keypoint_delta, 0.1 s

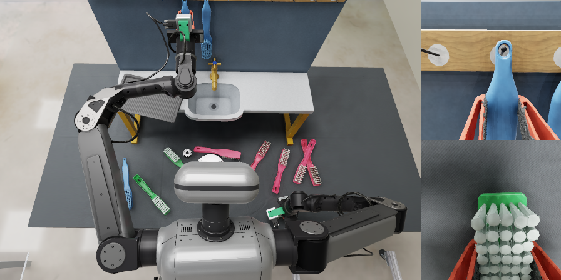R 340 1160 171, 0 100 0, -25 0 97, 34. L -68 566 672, -2 -20 98, 100 0 2, 24. Camera 1172, 1 91 41, 100 -1 0

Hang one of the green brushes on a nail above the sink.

R500500500491500533508500467 L500500500476500500524500501
